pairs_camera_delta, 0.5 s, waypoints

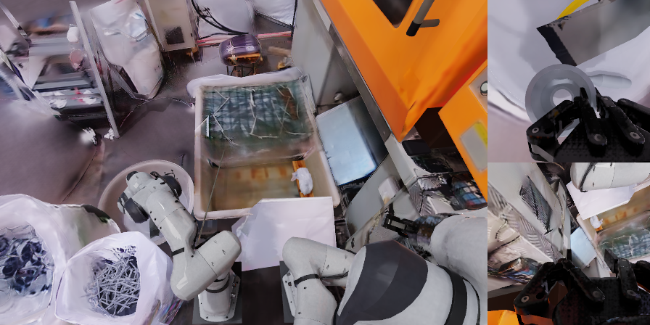R 353 145 559, 22 14 97, -91 -32 26, 57. L -608 249 1582, -15 53 83, -44 72 -54, 14. Camera 1520, -3 -55 -83

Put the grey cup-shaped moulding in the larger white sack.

R: grip=+1 | L: position x=-6 y=-65 z=-152 rotation rx=-0.2 ry=-0.1 rz=+0.0 grip=-14
